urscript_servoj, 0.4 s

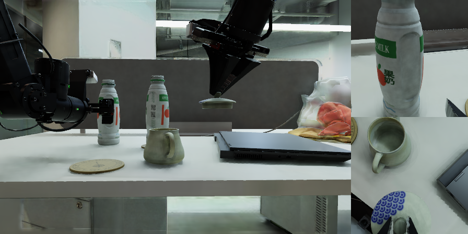R joints 33 91 76 -43 -1 -5, 334 -72 145, 39 31 -86, 63 -78 0, 13. L joints -9 121 57 59 0 1, 552 229 97, 99 -14 -9, -14 -99 0, 87. Camera -53 -13 108, 100 4 -3, 4 -100 0
servoj([0.5700, 1.5859, 1.3188, -0.7423, -0.0222, -0.0798]) # right
rq_move(217) # right
servoj([-0.1615, 2.1110, 0.9964, 1.0342, 0.0008, 0.0231]) # left
rq_move(1) # left

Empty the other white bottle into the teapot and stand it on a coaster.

rq_move(255) # right
servoj([-0.1592, 2.1526, 1.0635, 1.0088, -0.0003, 0.0237]) # left
